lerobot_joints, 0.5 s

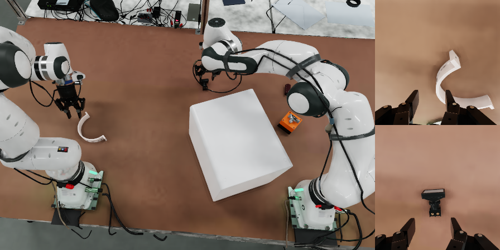R joints 33 47 11 -75 -7 122 36, 548 -26 95, -1 4 -100, 15 -99 -4, 60. L joints 3 6 9 -147 5 122 2, 285 613 71, -51 -5 -86, 13 -99 -2, 46. Camera -229 21 1134, 43 3 -90, 8 -100 1
{"right_j1.pos": 33.2, "right_j2.pos": 47.0, "right_j3.pos": 11.4, "right_j4.pos": -75.4, "right_j5.pos": -6.7, "right_j6.pos": 121.6, "right_j7.pos": 36.4, "right_grip.pos": 67, "left_j1.pos": 2.7, "left_j2.pos": 5.6, "left_j3.pos": 9.2, "left_j4.pos": -147.3, "left_j5.pos": 4.8, "left_j6.pos": 121.9, "left_j7.pos": 1.8, "left_grip.pos": 51}

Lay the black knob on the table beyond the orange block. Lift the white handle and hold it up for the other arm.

{"right_j1.pos": 34.3, "right_j2.pos": 49.8, "right_j3.pos": 10.8, "right_j4.pos": -72.1, "right_j5.pos": -8.4, "right_j6.pos": 120.1, "right_j7.pos": 35.3, "right_grip.pos": 67, "left_j1.pos": 3.9, "left_j2.pos": 2.1, "left_j3.pos": 10.1, "left_j4.pos": -150.5, "left_j5.pos": 2.3, "left_j6.pos": 122.1, "left_j7.pos": 1.3, "left_grip.pos": 51}
